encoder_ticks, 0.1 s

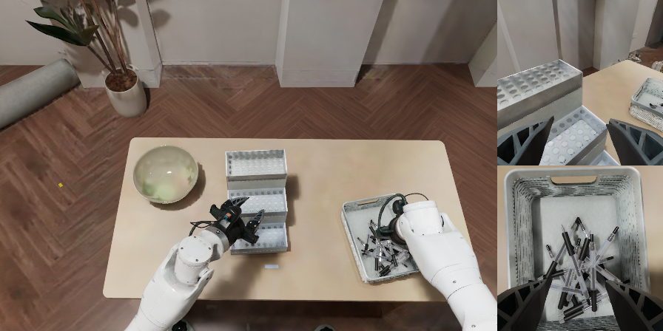R joints 17 -31 -36 -75 106 57 -5, 516 -395 139, 25 -1 -97, 17 -98 6, 53. L joints 66 -68 -66 -117 -39 58 6, 522 20 279, 75 -52 -41, -57 -82 0, 50. Camera 68 8 1300, 50 2 -87, 6 -100 0
2241,1691,1640,1192,3249,2697,1987,53,2803,1277,1298,721,1609,2711,2112,50

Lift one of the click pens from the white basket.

2214,1692,1625,1231,3185,2668,2073,18,2803,1277,1298,721,1609,2711,2112,50
